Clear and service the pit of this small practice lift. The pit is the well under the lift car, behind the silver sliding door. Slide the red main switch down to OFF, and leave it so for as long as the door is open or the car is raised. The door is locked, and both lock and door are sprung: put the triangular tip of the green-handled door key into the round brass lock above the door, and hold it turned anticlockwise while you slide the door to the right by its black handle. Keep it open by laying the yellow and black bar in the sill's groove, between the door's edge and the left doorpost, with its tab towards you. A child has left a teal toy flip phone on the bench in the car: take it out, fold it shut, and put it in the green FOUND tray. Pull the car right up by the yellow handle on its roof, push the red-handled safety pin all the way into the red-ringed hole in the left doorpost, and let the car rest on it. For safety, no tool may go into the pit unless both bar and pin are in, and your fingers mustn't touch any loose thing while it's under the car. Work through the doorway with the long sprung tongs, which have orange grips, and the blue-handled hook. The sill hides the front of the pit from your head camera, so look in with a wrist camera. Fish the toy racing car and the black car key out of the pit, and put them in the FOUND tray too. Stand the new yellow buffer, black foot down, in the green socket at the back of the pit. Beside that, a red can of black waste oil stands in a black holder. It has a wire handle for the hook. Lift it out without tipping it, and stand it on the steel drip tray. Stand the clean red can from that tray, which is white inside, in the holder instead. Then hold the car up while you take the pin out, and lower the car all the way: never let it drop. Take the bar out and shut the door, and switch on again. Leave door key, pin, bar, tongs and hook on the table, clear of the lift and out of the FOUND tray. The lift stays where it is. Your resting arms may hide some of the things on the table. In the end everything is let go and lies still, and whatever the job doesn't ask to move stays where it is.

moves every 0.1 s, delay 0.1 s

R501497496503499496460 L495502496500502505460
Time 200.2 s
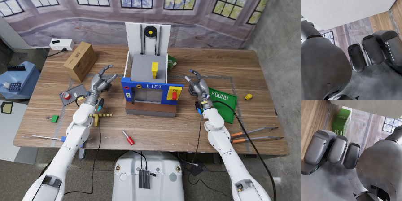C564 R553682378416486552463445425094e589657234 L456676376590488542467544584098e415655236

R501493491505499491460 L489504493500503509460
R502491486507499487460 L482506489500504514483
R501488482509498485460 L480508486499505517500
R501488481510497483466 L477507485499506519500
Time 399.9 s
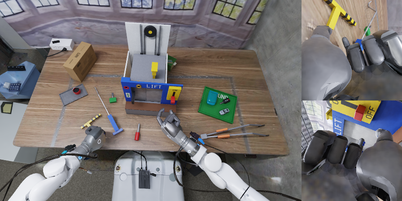C564 R524680326503507600588548494033e612644207 L431706304450563560577499564032e384622188

R502502500
hold
hold
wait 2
R503500505500500500466
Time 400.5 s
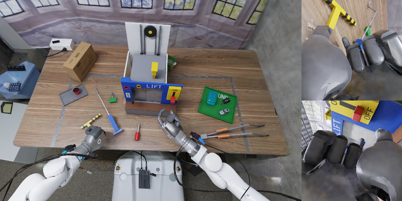C564 R525681326503507600588547494033e612644207 L431706304450563560577499564032e384622188

R506499510500500500466
R509496516
R510495519
R509491518
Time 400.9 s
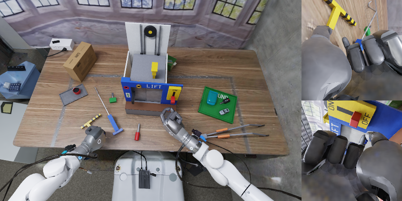C564 R527681330503508600588547494000e612643209 L431706304450563560577499564032e384622188

R508487515500501500500
R504482509
R500477504
R499475501
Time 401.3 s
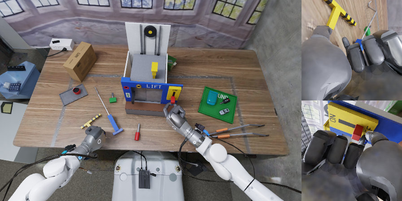C564 R530677335504509600588547492000e614641211 L431706304450563560577499564032e384622188

R499473500
R499477500
R498481500
R498488500
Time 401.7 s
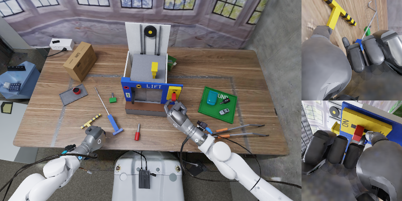C564 R530669335504509600588546492000e617637212 L431706304450563560577499564032e384622188

R499493500
R499496500
R499496500
R499496500
R499496500
R499496500
R499497500
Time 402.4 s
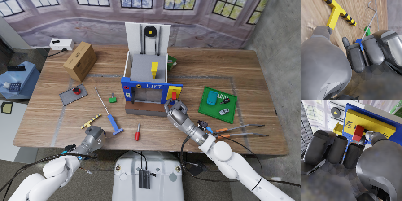C564 R530667335504508600588547493000e618636212 L431706304450563560577499564032e384622188

R499498500
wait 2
R498503489501500500531
R498507481501500500531
R498510481499499500517
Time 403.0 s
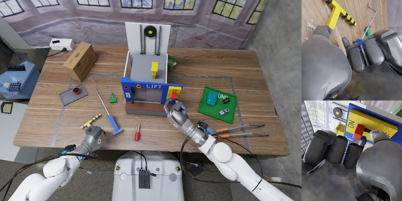C564 R530666333504506600588547494020e618636211 L431706304450563560577499564032e384622188

R500512484
R500509485
R500507486
R501507489
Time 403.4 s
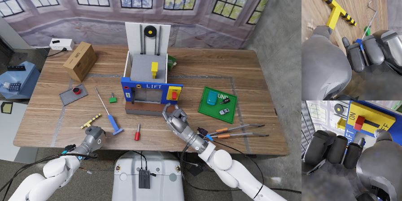C564 R529668327503507600588548494028e619635207 L431706304450563560577499564032e384622188

R501506491
R501506492
R501506492
R501506492
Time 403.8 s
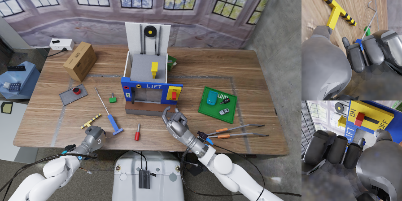C564 R529669323503507600588548494028e619634206 L431706304450563560577499564032e384622188

R501505494
R501505496
R502504498
R502504499
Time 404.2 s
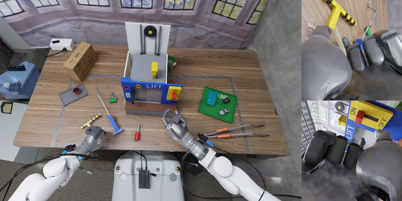C564 R529669321503507600588548494028e619633205 L431706304450563560577499564032e384622188

R501504500
R501504500
R501504500
R501504500
R501503500
R501502500
hold
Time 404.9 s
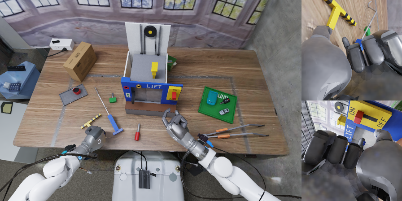C564 R529670321503507600588547494028e620633205 L431706304450563560577499564032e384622188

hold
hold
hold
hold
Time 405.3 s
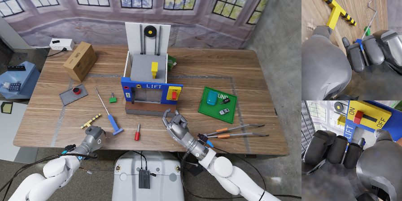C564 R529670321503507600588547494028e620633205 L431706304450563560577499564032e384622188

hold
hold
hold
hold
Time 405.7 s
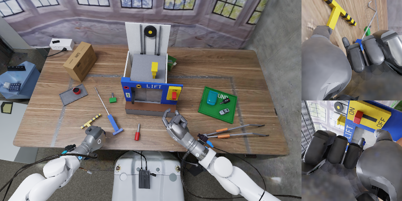C564 R529670321503507600588547494028e620633205 L431706304450563560577499564032e384622188

hold
hold
hold
hold
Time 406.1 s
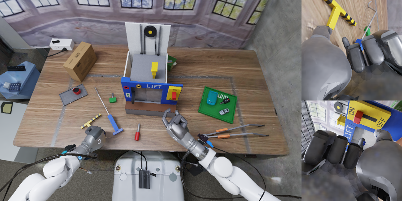C564 R529670321503507600588547494028e620633205 L431706304450563560577499564032e384622188

done
